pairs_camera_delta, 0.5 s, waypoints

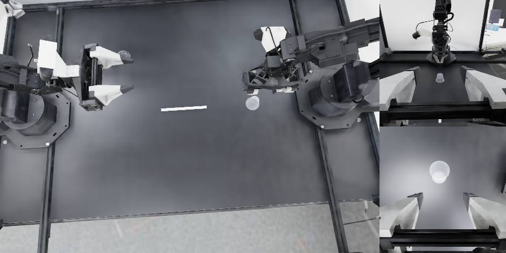R 211 -97 754, 2 27 96, 100 -6 -1, 59. L -141 -120 606, 100 -8 -2, 7 96 -27, 60. Camera 817, -1 -27 -96

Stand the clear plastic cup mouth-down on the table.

R: position x=+0 y=+0 z=+0 grip=+1 | L: position x=+2 y=+5 z=+10 rotation rx=+0.0 ry=-1.6 rz=+0.9 grip=+1
